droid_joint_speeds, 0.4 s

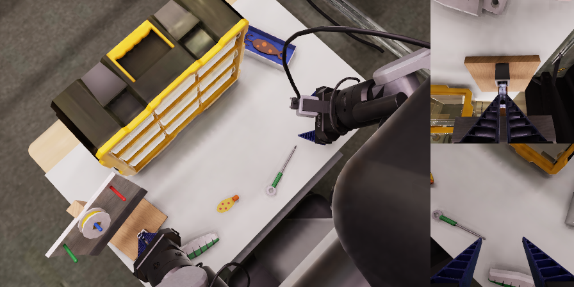R joints -4 -68 61 -113 -5 25 -52, 196 -236 95, 39 34 -86, 66 -75 0, 67. L joints -39 49 -104 -105 -17 69 142, 268 231 78, 55 8 -83, -14 99 0, 10. Camera 178 82 1016, 14 -14 -98, -71 -71 0

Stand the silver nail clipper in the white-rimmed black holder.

[0.00, 0.00, 0.00, 0.00, 0.00, 0.00, 0.00, 0.35, 0.01, -0.03, 0.00, 0.06, -0.01, -0.03, -0.02, 1.00]
